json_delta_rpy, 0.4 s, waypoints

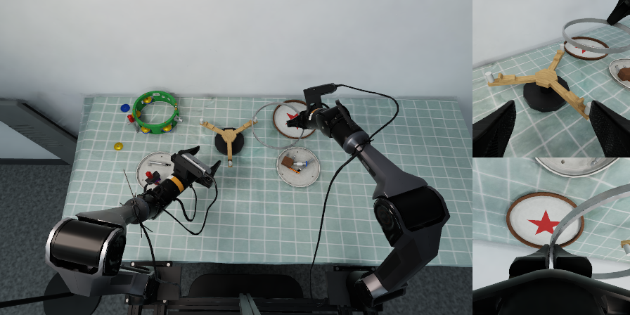R 484 -157 121, 51 9 -85, -23 97 -4, 4. L 345 146 117, 76 -54 -37, -58 -81 0, 75. Camera 36 50 851, 39 1 -92, 2 -100 0

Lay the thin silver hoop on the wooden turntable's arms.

{"right": {"position": {"x": -4.1, "y": 72.3, "z": 11.5}, "rotation": {"roll": -0.2, "pitch": -0.4, "yaw": -0.5}, "grip": 0.00}, "left": {"position": {"x": -0.2, "y": 0.0, "z": 0.0}, "rotation": {"roll": -0.1, "pitch": 0.1, "yaw": 0.0}, "grip": 0.75}}
